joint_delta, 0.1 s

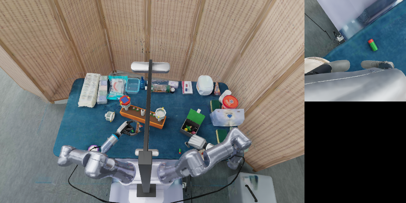R joints 32 -61 -30 -88 -114 78 -8, 197 -302 88, -23 20 -95, 58 81 3, 21, tips -11 101 115, -23 126 134, -28 82 85, -45 82 78, -63 85 72. L joints -16 -93 -10 -88 99 57 -51, 309 79 145, -5 -99 14, 99 -7 -10, 73, tips -1 79 136, 12 145 149, 16 84 79, 34 89 74, 51 88 66. Camera -188 -7 1331, 52 -1 -85, 2 -100 3

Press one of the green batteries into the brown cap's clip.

R545466504519475473495507t500500499i500499500m500500500l500500500 L498484500514500499503454t500499500i500500500
